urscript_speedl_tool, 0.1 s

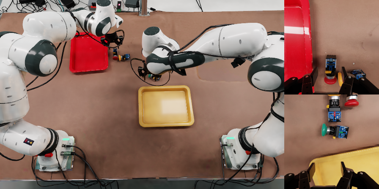R 44 929 448, 3 98 -18, 99 -6 -13, 62. L -197 958 703, 0 100 0, 100 0 9, 56. Camera 1032, -1 94 35, 100 1 0

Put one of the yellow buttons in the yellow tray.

speedl(in_tool([0.232, 0.044, -0.006, 0.08, -0.13, 0.07]), a=5) # right
rq_move(73) # right
speedl(in_tool([0.000, 0.000, 0.000, 0.00, 0.00, 0.00]), a=5) # left
rq_move(91) # left
